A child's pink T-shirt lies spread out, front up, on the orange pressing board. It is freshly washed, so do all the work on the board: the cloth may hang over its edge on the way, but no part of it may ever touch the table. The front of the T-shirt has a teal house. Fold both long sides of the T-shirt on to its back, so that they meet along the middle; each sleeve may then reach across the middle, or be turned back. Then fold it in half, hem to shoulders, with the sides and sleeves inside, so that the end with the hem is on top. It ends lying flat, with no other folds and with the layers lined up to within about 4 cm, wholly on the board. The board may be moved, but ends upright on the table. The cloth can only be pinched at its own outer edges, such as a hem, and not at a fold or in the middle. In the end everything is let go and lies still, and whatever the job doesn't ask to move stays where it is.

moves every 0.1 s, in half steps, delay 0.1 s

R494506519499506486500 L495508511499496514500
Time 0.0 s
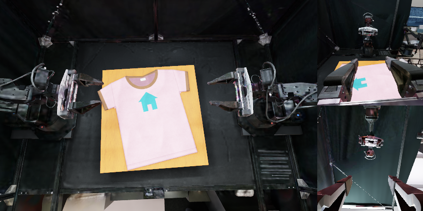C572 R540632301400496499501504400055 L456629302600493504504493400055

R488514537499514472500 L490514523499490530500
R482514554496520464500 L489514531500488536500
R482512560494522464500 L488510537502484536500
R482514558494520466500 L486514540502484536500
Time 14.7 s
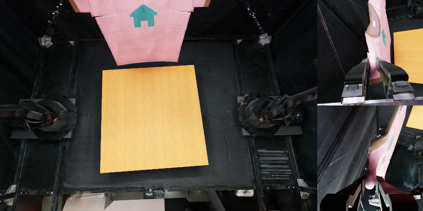C572 R528580366420554527494537407013 L447579361573555541522537410011

hold
R501506486 L501504486
R503514475 L501512474
R505522449 L507528451
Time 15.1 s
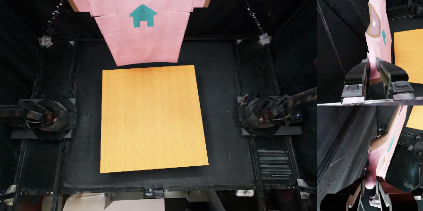C572 R528581366421555528493537407013 L446578360573554542523538411011

R504526425502500500490 L513542434
R504524429 L512538438
R504526429 L510540441500502502490
R506532429504500500490 L511546436
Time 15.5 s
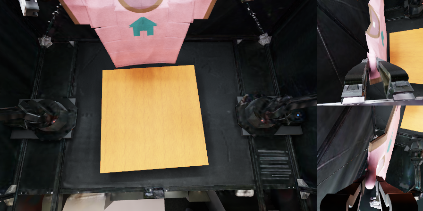C572 R529585356421555528493538408013 L446582350574553542523539411011

R506530425 L513544432
R504534423 L515548432500502504490
R506540425504498500490 L513554434
R504542429 L513554434503502506490
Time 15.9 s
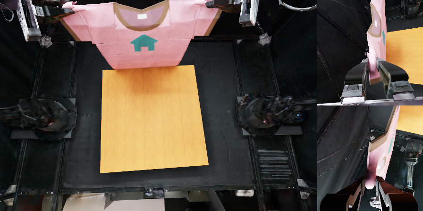C572 R530590342421554529493539408013 L447588336574552542524539411011

R505548431506498499490 L513556436507502505490
R503552435508500499490 L514562440509500505490
R503554435510500499490 L514562440509500505490
R503556435510498499490 L514562440511502505490
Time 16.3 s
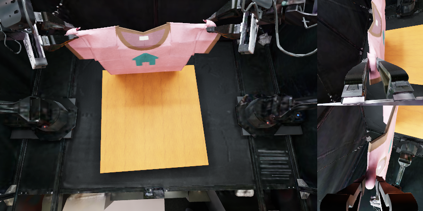C572 R531597331421553531492541409013 L448595326574552543524540411011

R501562438510498499490 L510566443513502507490
R502562441512498499490 L512568442513500507490
R502564439514498499490 L510568441515500506490
R504562441514498499490 L510570441517500506490
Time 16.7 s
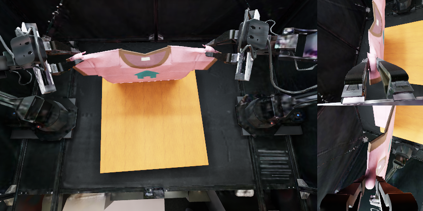C572 R532606319420551533491544411013 L449605315574551545524543413011

R502564441516498496490 L510568441517500504490
R504564443516498496490 L512570440519500506490
R502564443518498498490 L512570440519500504490
R504564443518498500490 L512570440521500504490
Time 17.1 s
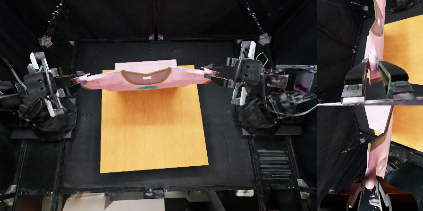C572 R533617309420549535492549413013 L449615305573549548524547415011

R504564443520498500490 L510568441521502504490
R502566443522498498490 L510570441523502504490
R502566443522498498490 L508570441523502504490
R500544464516498498490 L506548459516502502490
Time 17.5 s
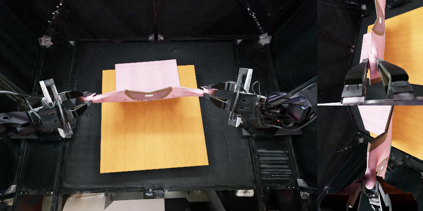C572 R534627298420545539492556417013 L450626295572546552523554419011

R500546464516498498490 L506546459516502502490
R502554458518500500490 L505552455518500500490
R504564443520498500490 L504564443520502500490
R502542460516496500490 L502544458518504500490
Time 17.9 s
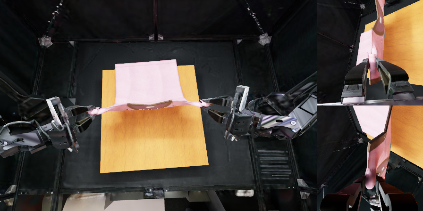C572 R534636291420543542491561421013 L451634287572544554522560423011

R502542462518496500490 L502542460516504500490
R503550455518498500490 L503548453516502500490
R506558441520496500490 L504560441520504500490
R504542459516496500490 L503544457516504498490
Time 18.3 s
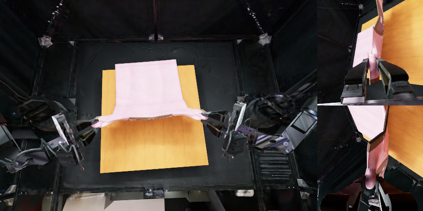C572 R535644283419540544492566425013 L452643279571541557521565427011

R504540459516496500490 L502542458516504498490
R503546451516496502490 L503546449516504500490
R506554439520494502490 L504554439518506500490
R505538455516494500490 L503534453512506497490
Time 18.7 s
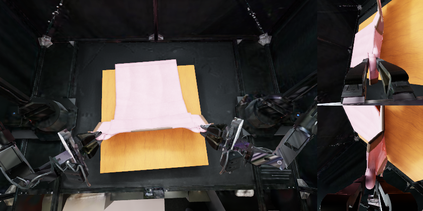C572 R536652274419538545494571430013 L453652270571537559519572433011

R505536457516496500490 L503534449510506497490
R503542451514496502490 L504538443512506499490
R503548437514494502490 L501548436514508499490
R503530451512494503490 L499532454510506497490
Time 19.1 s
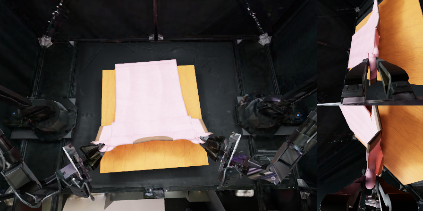C572 R537661267419535547496576436012 L454660262572534560516576437011

R503530453512492501490 L501534454508506499490
R502538447510492501490 L502542447508506501490
R504544441512490499490 L502548441510510503490
R506548441510488497490 L501552438509512505490
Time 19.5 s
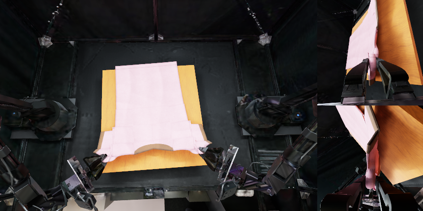C572 R537669258418534546500580440012 L454668253573533560512580441011

R504554443509488493490 L501556438507514507490
R504536459506490495490 L500538458505512506490
R502532464503490494490 L500532464503510506490
R500532464503490494490 L500534464501510508490
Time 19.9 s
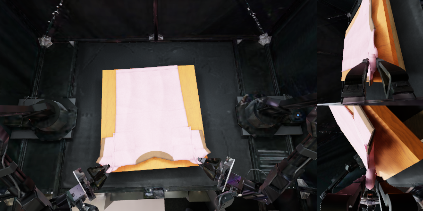C572 R538678250417536543507583444012 L455677245574535557505582444011

R501526470503490494490 L501528470501510506505
R501516476504492496490 L499516476500508504500
R506504481504494498519 L496504480500506502520
R504496483502496502519 L496496480500506500520
